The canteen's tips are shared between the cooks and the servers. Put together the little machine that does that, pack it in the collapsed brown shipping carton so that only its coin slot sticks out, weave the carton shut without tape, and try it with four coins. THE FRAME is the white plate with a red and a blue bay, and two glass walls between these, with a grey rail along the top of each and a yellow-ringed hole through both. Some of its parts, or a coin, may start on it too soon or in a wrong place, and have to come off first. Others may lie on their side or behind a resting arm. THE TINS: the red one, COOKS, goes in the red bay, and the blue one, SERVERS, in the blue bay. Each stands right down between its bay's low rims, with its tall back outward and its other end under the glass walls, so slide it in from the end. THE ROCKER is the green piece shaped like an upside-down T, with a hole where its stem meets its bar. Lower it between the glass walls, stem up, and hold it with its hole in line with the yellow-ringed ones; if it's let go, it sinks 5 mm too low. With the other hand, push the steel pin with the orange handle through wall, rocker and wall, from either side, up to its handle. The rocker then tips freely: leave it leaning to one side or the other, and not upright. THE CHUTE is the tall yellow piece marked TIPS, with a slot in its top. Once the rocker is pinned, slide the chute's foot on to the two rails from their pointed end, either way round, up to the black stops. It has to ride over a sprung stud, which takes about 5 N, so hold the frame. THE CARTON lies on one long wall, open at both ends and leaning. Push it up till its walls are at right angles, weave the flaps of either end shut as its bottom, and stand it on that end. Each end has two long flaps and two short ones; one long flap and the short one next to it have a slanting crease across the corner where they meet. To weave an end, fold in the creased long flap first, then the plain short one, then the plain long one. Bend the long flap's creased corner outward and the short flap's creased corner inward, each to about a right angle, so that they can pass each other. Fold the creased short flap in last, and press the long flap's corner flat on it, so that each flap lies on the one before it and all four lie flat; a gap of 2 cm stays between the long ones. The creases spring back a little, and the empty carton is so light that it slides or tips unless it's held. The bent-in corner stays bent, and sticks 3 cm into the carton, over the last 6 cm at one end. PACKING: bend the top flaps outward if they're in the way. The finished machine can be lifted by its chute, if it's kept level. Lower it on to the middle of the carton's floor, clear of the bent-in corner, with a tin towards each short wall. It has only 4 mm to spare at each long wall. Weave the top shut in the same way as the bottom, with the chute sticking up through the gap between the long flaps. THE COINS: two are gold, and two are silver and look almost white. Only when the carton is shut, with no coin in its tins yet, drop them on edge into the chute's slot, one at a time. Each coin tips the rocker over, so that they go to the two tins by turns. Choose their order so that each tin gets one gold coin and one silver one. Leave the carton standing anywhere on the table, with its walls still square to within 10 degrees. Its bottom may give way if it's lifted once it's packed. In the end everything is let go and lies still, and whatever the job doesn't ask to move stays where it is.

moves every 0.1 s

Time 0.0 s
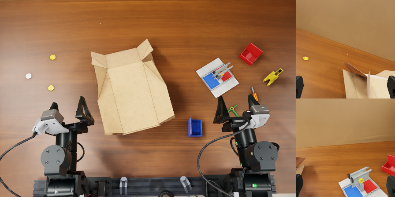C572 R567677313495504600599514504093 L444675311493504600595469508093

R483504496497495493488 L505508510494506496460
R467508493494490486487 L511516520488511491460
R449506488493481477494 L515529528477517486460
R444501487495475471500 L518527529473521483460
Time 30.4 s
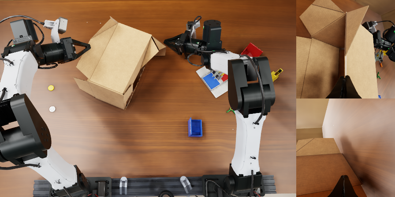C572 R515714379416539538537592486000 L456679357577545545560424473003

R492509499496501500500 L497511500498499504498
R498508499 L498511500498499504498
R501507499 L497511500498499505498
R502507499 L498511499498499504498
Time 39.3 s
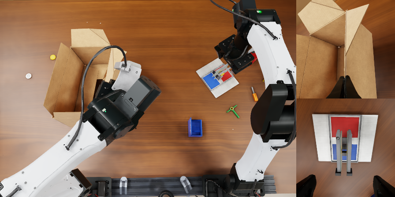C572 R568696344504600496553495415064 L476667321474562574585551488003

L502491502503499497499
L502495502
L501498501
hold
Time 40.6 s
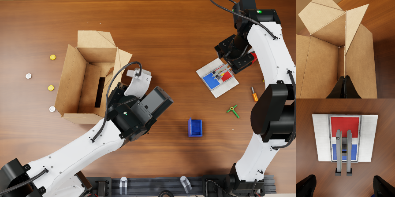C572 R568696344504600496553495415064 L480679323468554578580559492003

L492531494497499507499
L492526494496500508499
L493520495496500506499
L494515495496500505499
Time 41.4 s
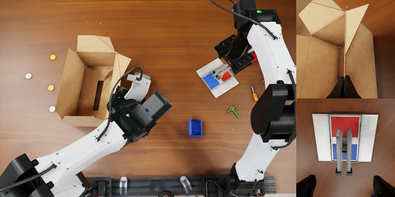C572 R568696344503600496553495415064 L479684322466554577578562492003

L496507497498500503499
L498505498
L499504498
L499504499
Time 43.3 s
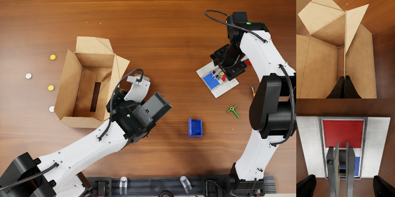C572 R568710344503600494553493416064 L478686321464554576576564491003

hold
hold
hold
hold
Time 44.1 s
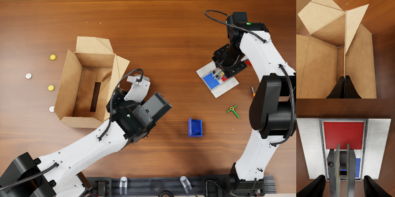C572 R568711344504600495553494415035 L478686321464554576576564491003

R500499500500499500466
R500499500500499500484
R499499500500499500488
R499499500500500500488
R499500500500500500488
R493480500501496500490
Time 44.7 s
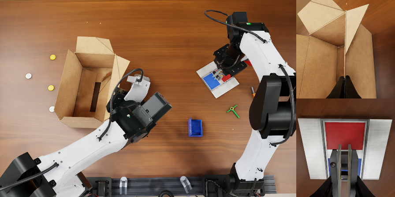C572 R568710344504600495553493415023 L478686321464554576576564491003

R487461499503492500490
R470463493504480501490
R452468494508469503490
R440470489508459504490
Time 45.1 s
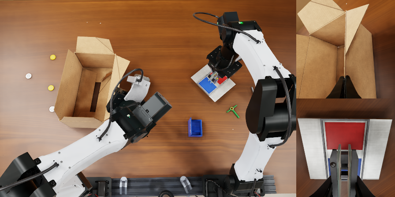C572 R561707340506599492568490427023 L478686321464554576577564491003

R438474481506454505490
R440479479505453505490
R442481477505453506490
R444482478505459506490
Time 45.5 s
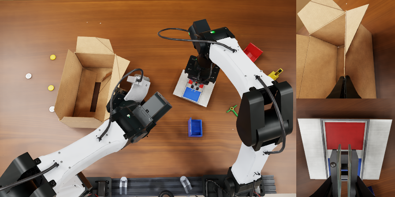C572 R544706332507600493594491466023 L478686321464554576577564491003

R445483480505465506490
R462496488504477505490
R478509495503487505490
R491509499502494504490
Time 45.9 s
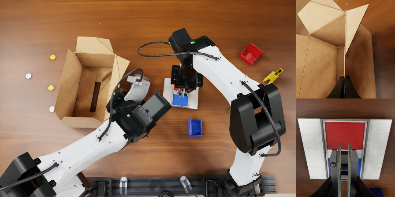C572 R534709329506600496599494488023 L478686321464554576577564491003

R495506499501497503490
R499504502502499501490
R503504504502500500490
R503504503
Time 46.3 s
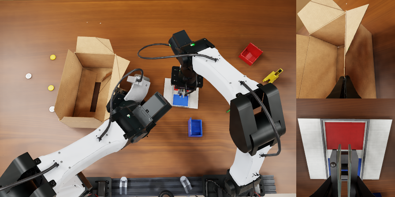C572 R534710329506600498599493489023 L478686321464554576577564491003

R501503500
R500503499
R500503499
R500503499
R500503499
R500502499
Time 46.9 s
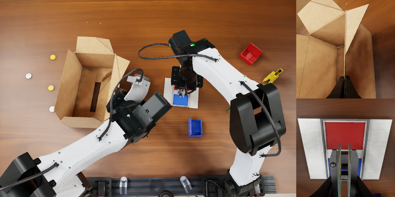C572 R534710329506600499599493489023 L478686321464554576577564491003

R500502499
R499502499
R499502499
R499502499
R500502499
R500502499
R500502499500500501528 L500500500500500500535
R500502499500500501528 L500500500500500500535
R499500499499500501517 L500499501500500500519
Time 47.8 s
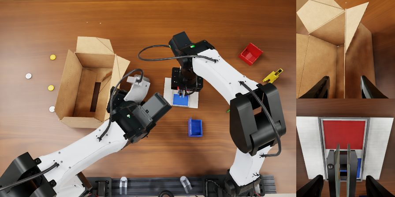C572 R534712329507600499599493489049 L478686321464555576576564490036

R498498501 L501498501
R498497501 L501498501
R498497501 L501498501
R498498502 L501498502
R499498502 L501498502
R499498502 L501498502
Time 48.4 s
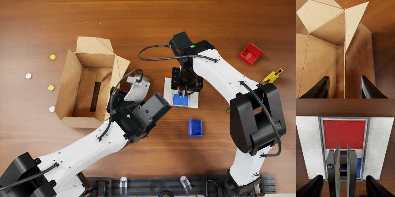C572 R534712329506600498599494489049 L478686321464555576576564490036

R499498502 L502498501
R499476503502500501500 L508487490
R499454504503500501500 L514476478
R508444504502487511500 L538484472495512493540
R518443504501474521500 L557498473490523486540
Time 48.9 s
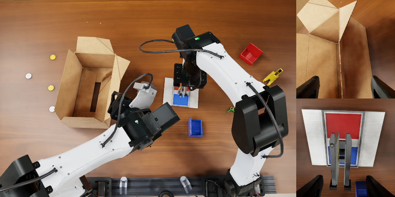C572 R537702328503600494600497494049 L484683313469559575574564480067

R526453497502463528500 L559514475482533487534
R522464493505456532500 L557522477478539490517
R515470489512453534500 L550529478476544494508
R512472488517453536500 L547535477474548497500
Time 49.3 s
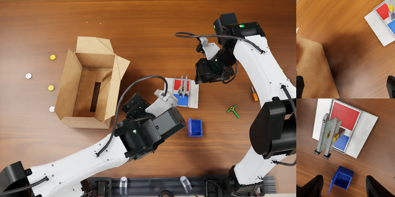C572 R549693329476597492593526527049 L503687307506573568570545445092

R512474486524455535471 L549533478475550496500
R511475486530457535471 L553529479476552494500
R511475487537461532486 L556533475475553493500
R512474490544464530500 L558533473475554492500
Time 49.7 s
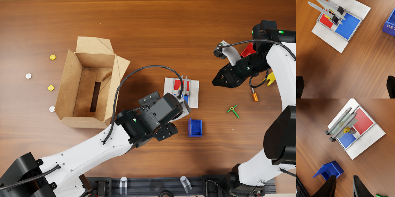C572 R557688327447585502566539564021 L516697302535586538539524411092

R513472490548469525500 L562525475478548488500
R514471490552472522500 L563521477480543486500
R515475490548477517500 L551524478485531490500
R516479491544481513500 L538527480490521494500
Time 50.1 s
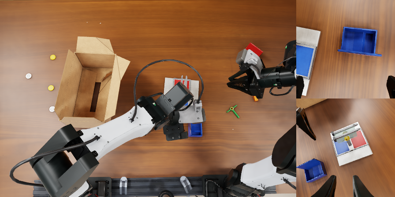C572 R566682326429566523543516589021 L531708297549587506506504400092

R506485493531486508500 L523516485494512496500
R497489495521490505500 L516505490497508496500
R492492495511494503500 L512496495499505496500
R491494494506497503500 L511495497499504496500
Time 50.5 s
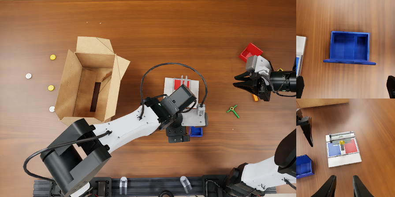C572 R568680326424559529534498594021 L533711295549587501501501400092

R491495494503498503500 L510496496499504497500
R492495494502499503500 L509497496499504497500
R494495496 L507498496499503498500
R496497497 L504500498
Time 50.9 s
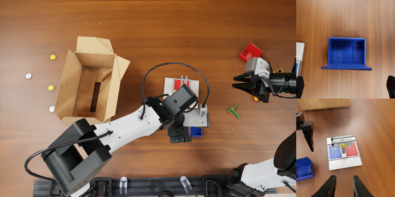C572 R566679325423556530533496594021 L535710294551586499498500400092

R498499498 L502500499
hold
hold
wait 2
L505508502501499501500
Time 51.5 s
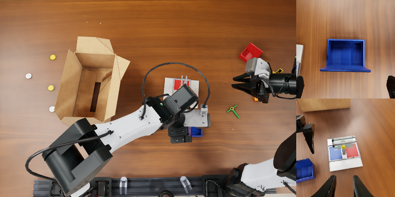C572 R566678325422556530533496594021 L536710294552586498497500400092

L510515504501497502500
L514521503501498503500
L514522502501498503500
L507524501500497503500
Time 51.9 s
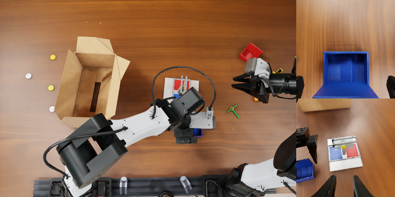C572 R566678325422556530533497594021 L541716294551586498495501400092

L499527499499497504500
L499523500499498502500
L501520499500500501500
L498515497
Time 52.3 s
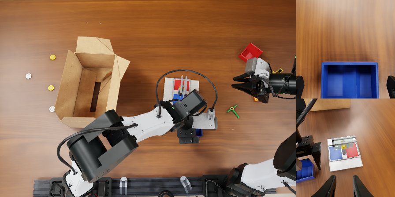C572 R566678325422556530533497594021 L544722295553585499495502400092

L495511495
L493508496
L493507497
L493507497
L493507497
L493507497
L494506497
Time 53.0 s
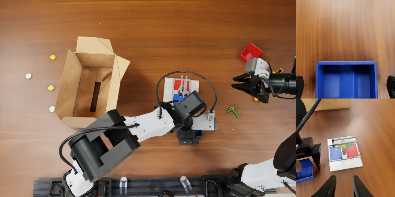C572 R566678325422556530533497594021 L544723294552586498495501400092

L496504498
L497503500
L498502500
hold
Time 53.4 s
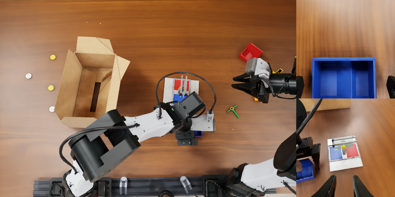C572 R566678325422556530533497594021 L543724293551586498495501400092

hold
hold
hold
L501500500499500499460
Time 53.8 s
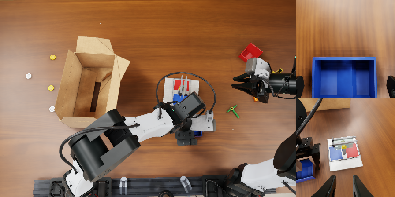C572 R566678325422556530533497594021 L543724294551586498495501400081

L500500500499500499460
L500500500499500500478
L500500500499500500489
L500500500499500500489
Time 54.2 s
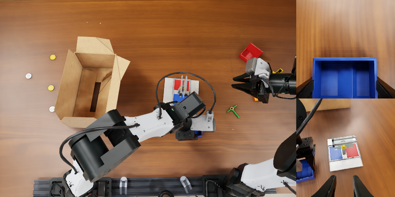C572 R566679325422556530533497594021 L543724294551586498495501400060

L500499500499500500489
L501478502499494499490
L502458505499489499490
L496457513499472499490
L497460525502458497490
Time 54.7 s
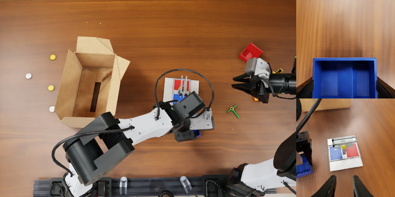C572 R566679325422556530533497594021 L540720294547588501510496401060

L496465529501449498490
L491472528499444499490
L488480526497442501490
L490482527499440500490
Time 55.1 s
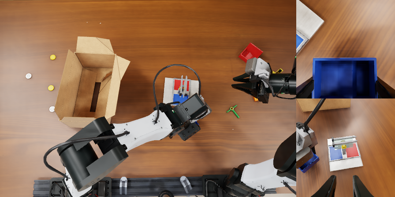C572 R566679325422556530533497594021 L537717299536592518558493419060

L493478530500440499490
L494480530500440498490
L491490534500442499490
L489498537500445500490
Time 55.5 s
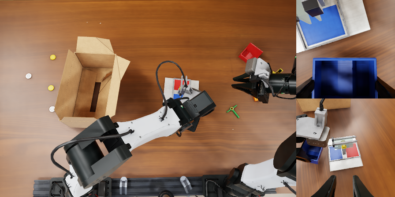C572 R566679325422556530533497594021 L535716306517594528593494463060

L494508531502462499490
L500515525504478497490
L502508517505489497490
L501500511504494499490
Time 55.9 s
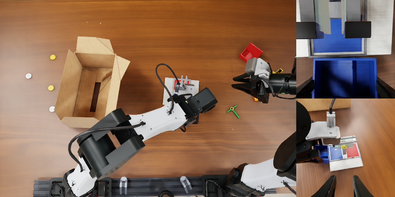C572 R566679325422556529533497594021 L535721311511595530599493485060

L498495510504496500490
L498495510504497501490
L498495510504498501490
L498494510504498501490
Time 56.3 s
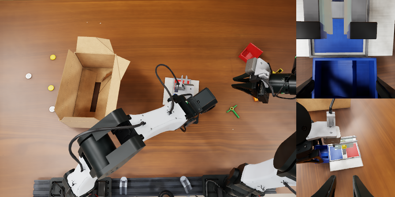C572 R566679325422556529533497594021 L535721312511594531599493487060

L499494509504498500490
L500494508504499500490
L500495507503499500490
L501495505
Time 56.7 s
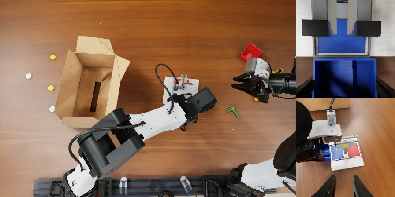C572 R566679325422556529533497594021 L534721313509594533599494488060

L502496504
L502497502
L502498500
L502498499
L502498499
L502498499
L502498499
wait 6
L499493500500498499490
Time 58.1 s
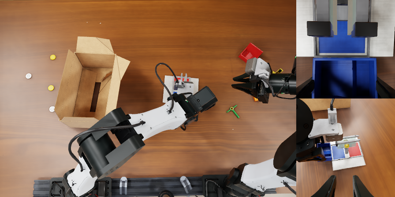C572 R566679325422556529533497594021 L534720314509593534599494488060

L496488500501496498490
L499489502501497499490
L501492504501500499490
L502496505
